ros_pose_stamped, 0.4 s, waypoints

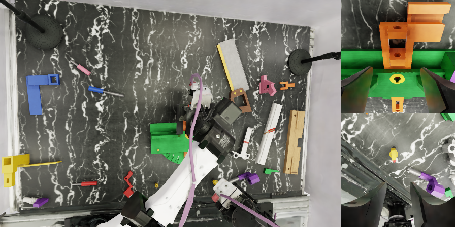R 157 -128 147, 20 15 -97, 74 -67 5, 36. L 381 -12 60, 18 0 -98, 5 -100 1, 71. Camera 458 179 723, -6 -18 -98, 2 -98 18
right_pose: {position: {x: 0.1567, y: -0.1280, z: 0.1467}, orientation: {x: -0.904, y: -0.408, z: -0.124, w: 0.029}}
right_gripper: {position: 0.0360}
left_pose: {position: {x: 0.3812, y: -0.0121, z: 0.0598}, orientation: {x: 0.995, y: 0.025, z: 0.093, w: 0.002}}
left_gripper: {position: 0.0708}

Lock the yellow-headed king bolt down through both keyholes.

right_pose: {position: {x: 0.1515, y: -0.1293, z: 0.1050}, orientation: {x: -0.903, y: -0.420, z: -0.085, w: 0.030}}
right_gripper: {position: 0.0350}
left_pose: {position: {x: 0.3817, y: -0.0115, z: 0.0575}, orientation: {x: 0.996, y: 0.023, z: 0.092, w: 0.001}}
left_gripper: {position: 0.0717}
